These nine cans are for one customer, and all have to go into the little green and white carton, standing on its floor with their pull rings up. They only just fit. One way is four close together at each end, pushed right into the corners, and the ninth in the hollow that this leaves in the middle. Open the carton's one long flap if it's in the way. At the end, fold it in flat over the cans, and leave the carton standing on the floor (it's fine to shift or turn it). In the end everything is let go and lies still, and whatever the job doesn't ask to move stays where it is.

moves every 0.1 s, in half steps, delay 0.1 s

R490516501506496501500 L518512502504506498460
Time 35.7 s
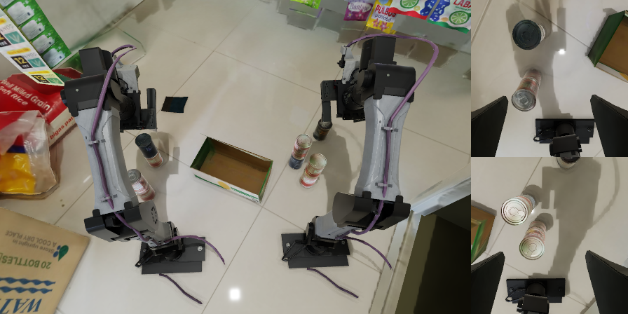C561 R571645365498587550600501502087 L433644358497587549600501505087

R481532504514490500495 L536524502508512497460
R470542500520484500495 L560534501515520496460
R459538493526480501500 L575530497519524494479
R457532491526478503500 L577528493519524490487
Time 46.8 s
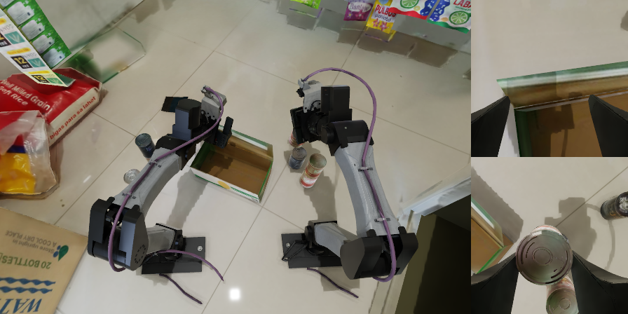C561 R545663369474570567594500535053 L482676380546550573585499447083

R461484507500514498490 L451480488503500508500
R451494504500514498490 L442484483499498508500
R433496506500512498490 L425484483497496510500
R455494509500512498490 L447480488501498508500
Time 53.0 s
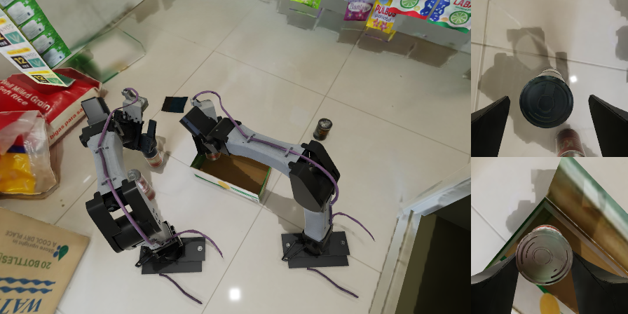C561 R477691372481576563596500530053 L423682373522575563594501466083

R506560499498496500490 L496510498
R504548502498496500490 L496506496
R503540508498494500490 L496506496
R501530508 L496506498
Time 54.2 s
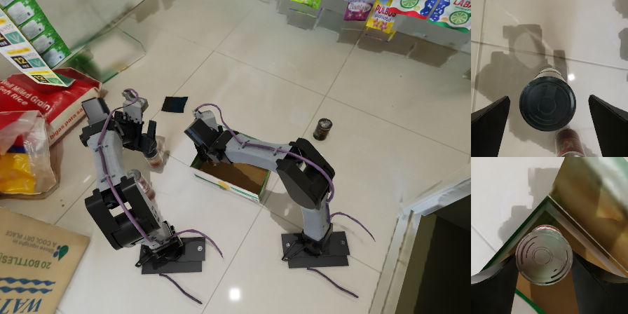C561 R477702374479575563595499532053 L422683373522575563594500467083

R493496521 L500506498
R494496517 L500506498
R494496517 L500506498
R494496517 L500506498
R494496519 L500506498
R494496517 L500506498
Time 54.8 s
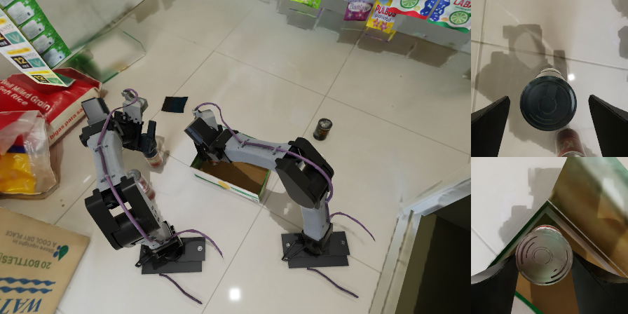C561 R476702375479575563595500532053 L422683373522575563594500467083

R496496514 L500506498
R497496512 L500506496
R497496512 L500504498
R497496512
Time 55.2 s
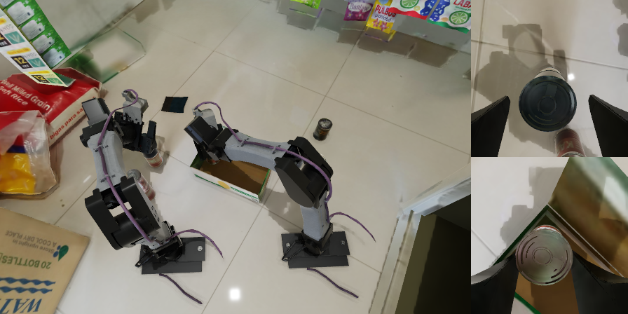C561 R476702376479575562595500532053 L422683373522575562594500467083

R497496508
R498496504
R498494502
R498494502
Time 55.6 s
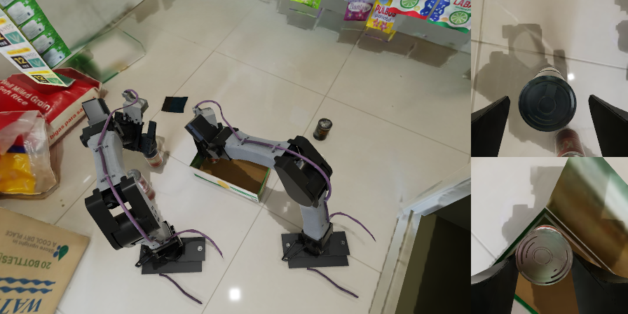C561 R476702376478575562595501532053 L422683373522575562594500467083

R498494502
R498494502
R498496502
R498496502
R498496502
R498496502
R498496502
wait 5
R500498500500500500514 L500500500500500500460
R500498498500500500505 L500500500500500500460
L500500500500500500474
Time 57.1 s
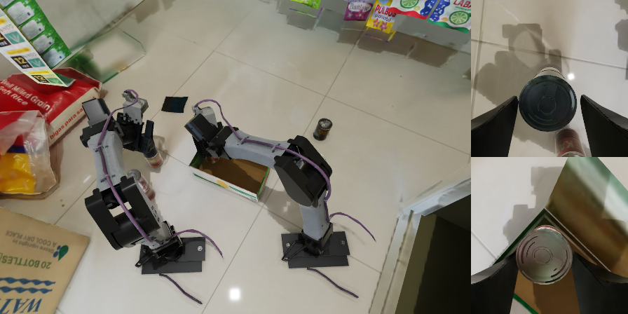C561 R476701377478575563595501532061 L422683373522575562594500467053

R502504496 L500500498500500500488
R505506495 L500500500500500500488
R505506495 L500500500500500500488
R505508495
R505488495500500500500
R505468495504500504500
R505442495507500509500 L502476496507500505490
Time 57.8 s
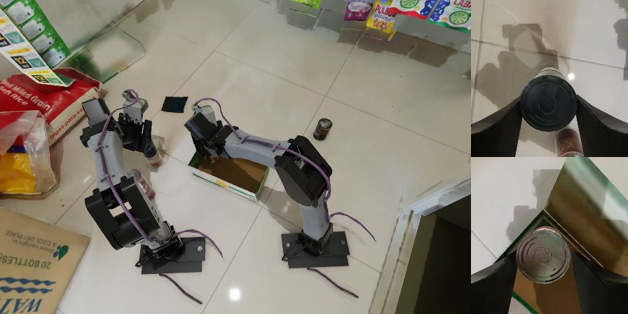C561 R475700378477574563595502532058 L422683373522575562594500467053

R505414495509500513500 L503450492515500508490
R511380493507500511500 L523426495515506508490
R517360490505500507500 L544404499515512506490
R540388485502500504525 L565414510513518506490
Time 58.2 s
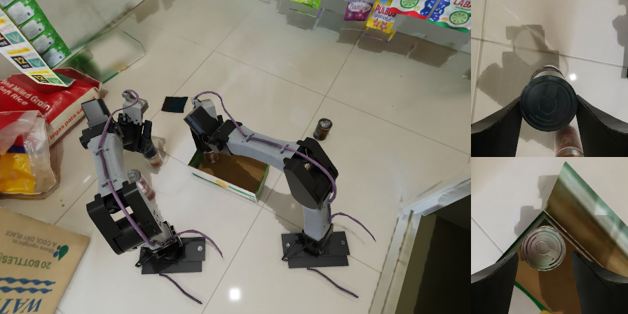C561 R476687377476573564595503532058 L425680370522576561594501466053

R561426477498502502525 L580424521518524504490
R580458469492502497514 L589442516516524502490
R560480473492500497500 L563450511512516501490
R562496467491498495500 L563454509512514501490
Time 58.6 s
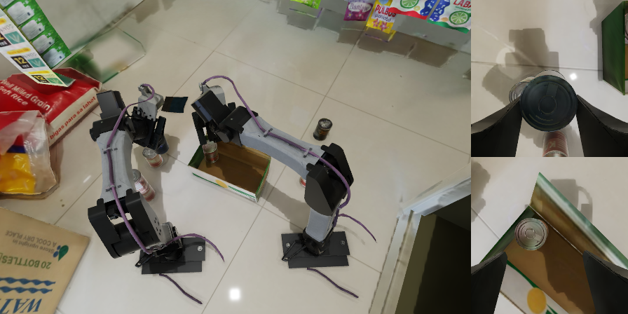C561 R485674376476572565595505530082 L438676372530574560589502454053

R573510460487498490500 L572456508512516501490
R590514456485498488500 L587454510512520501490
R569508464489498493500 L568456508514516500490
R569506462491498495500 L566456506514514500490
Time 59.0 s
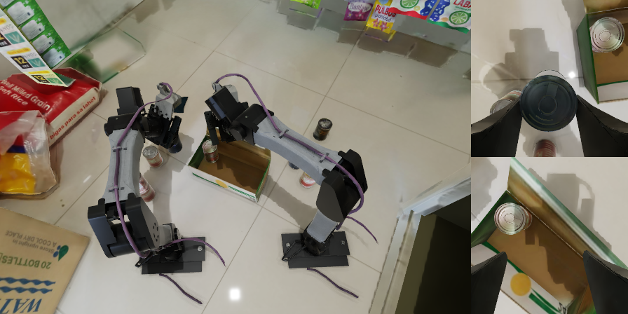C561 R496673373479576562596503528082 L450676373536575556583502445053

R574510456487498492500 L574458503514514500490
R588514452485498490500 L589460498512518499490
R567512462489496493500 L569462498510514497490
R565512461489496493500 L563466491510514497490
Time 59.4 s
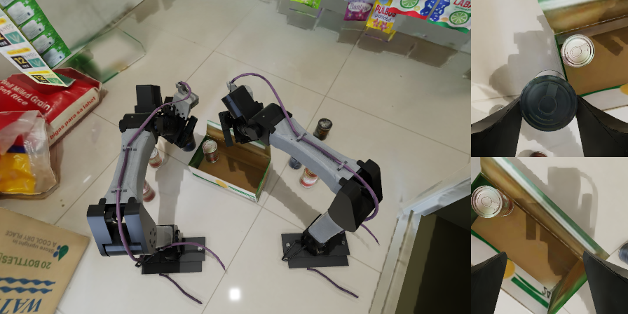C561 R507671370482578559596502527082 L462675373541574553577502437053

R572516456487496492500 L572466488510516497490
R584516453485498490500 L587466482510522497490
R565514459489496493500 L566466484510518497490
R563512459489496493500 L563468481510516497490
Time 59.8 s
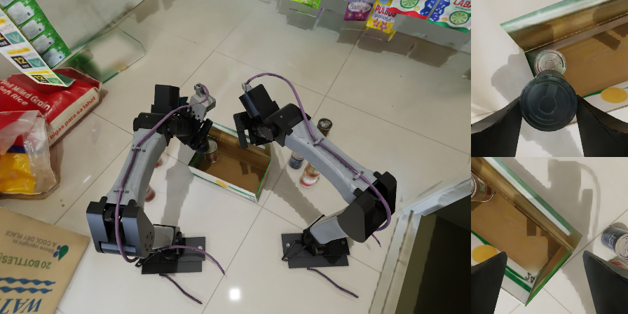C561 R518670366484581557597501525082 L473675370547574548570502428053

R570518456485496492500 L569466476511516495490
R582518453483496492500 L584468470511520495490
R561516459487496494500 L563470475509514495490
R559516459487494494500 L561472475509514495490
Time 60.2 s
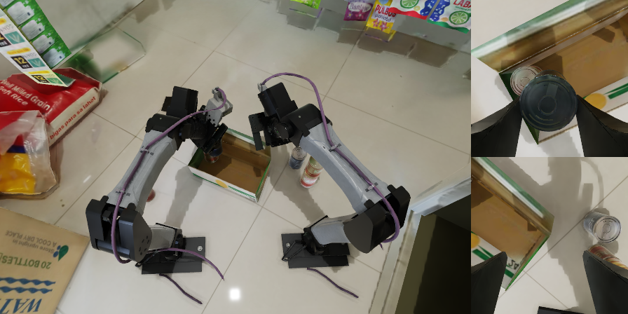C561 R528669363488583554597499524082 L484674367551574544563503422053

R566520455485494492500 L568474474509516495490
R578520451483494492500 L582474469509520495490
R557518458487494494500 L563476475507514495490
R555516458487492494500 L559478477504514496490
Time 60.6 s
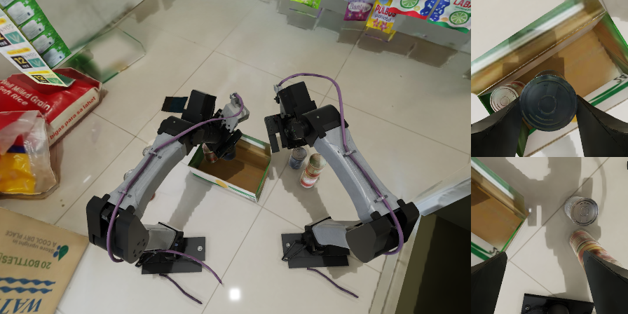C561 R539668360491586551597497522082 L495673362556573539554503416053

R564520455483492492500 L565480479504518496490
R572518452481494492500 L575480479507522495490
R551516462487492494500 L560472489507516493490
R538516466488490497500 L551468494509512493490
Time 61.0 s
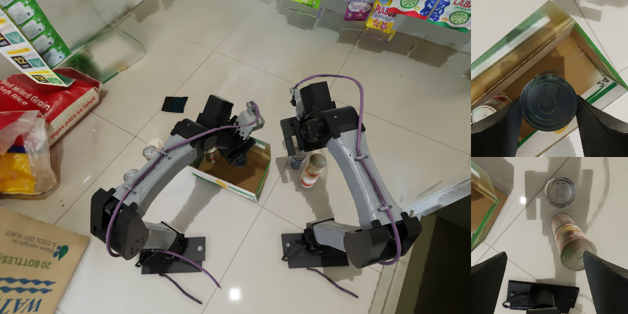C561 R551668356495589546598495521082 L504675358559574532545502411053

R534516466488492499500 L547468497509510493490
R534516466488494499500 L549468498509510491490
R528516469490492499500 L542466499509508491490
R522516470490492499500 L538464500509506491490
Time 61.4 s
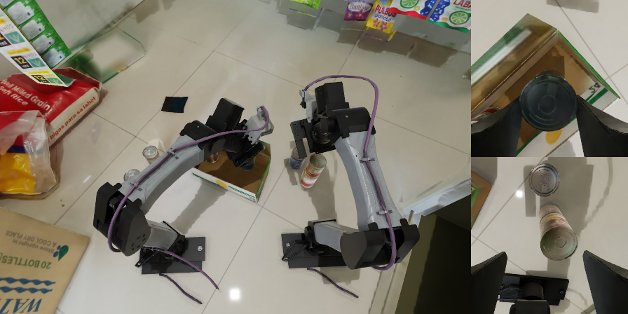C561 R559668353497590543597493521082 L510677355561574528540502408053

R515516472492492501500 L532464502509506493490
R509518475492494501500 L528468505509504493490
R507520475492494501500 L525470507509504491490
R505526472492496503500 L525474507511504491490
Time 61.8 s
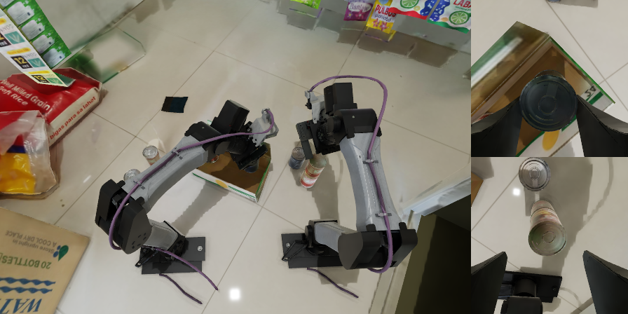C561 R562668352498590543597492523082 L513678355562574527538502407053

R507528473492496503500 L524480503509504493490
R503528472490496503500 L520486498505504495490
R497526477492496503500 L512490497
R495524477492496503500 L510490497
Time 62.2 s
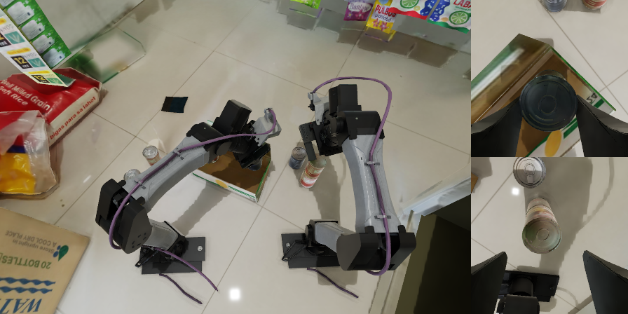C561 R564668352498591542597492523082 L515677355564572528537503407053

R495524477492496503500 L510488497
R494522479492496503500 L510486497
R492522479492496503500 L510486497
R492522479492498503500 L510486497
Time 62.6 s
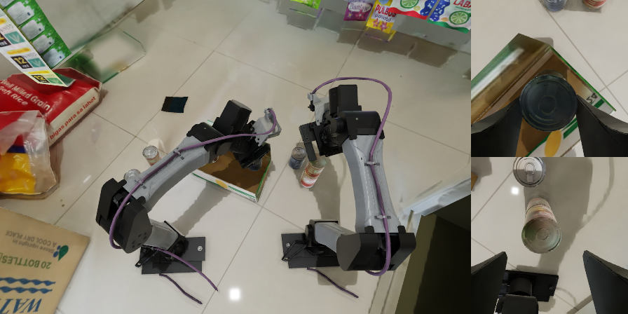C561 R564668351498591542597492523082 L515677355564572528537503407053

R492522479492498503500 L510486497
R492522479492498503500 L510486499
R492522479492498503500 L508486499
R492522479492498503500 L506488501
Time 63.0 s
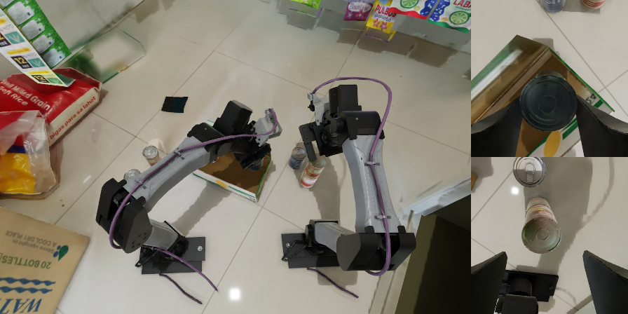C561 R564668351498591542597492523082 L515677355564572527536503407053

R492522479492498503500 L506488501
R494518483494498503500 L504488500
R495510489 L504488500
R495506493 L504488500
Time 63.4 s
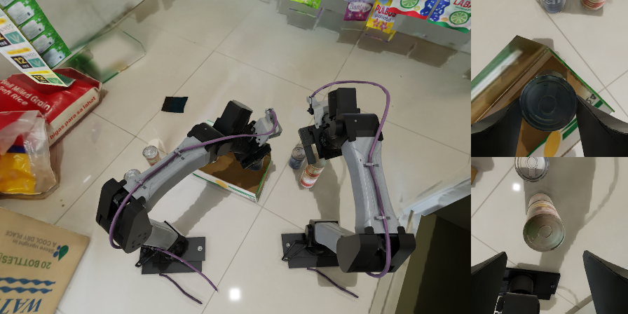C561 R563670350497592540597493524082 L516677355564572528536503407053

R497504494 L504488500
R497504494 L504488500
R497504494 L504488500
R499506494 L504488500
R499506494 L504488500
R496506496 L504488500
R498504496 L504488500
R498504496 L504488500
R498504496 L504488502
R498504496 L504488502
R498504496 L502488502
R498522502488500501500 L503506508498500502490
R499538508478500499500 L505524513493500505490
R498554514470500500500 L506548515489500509490
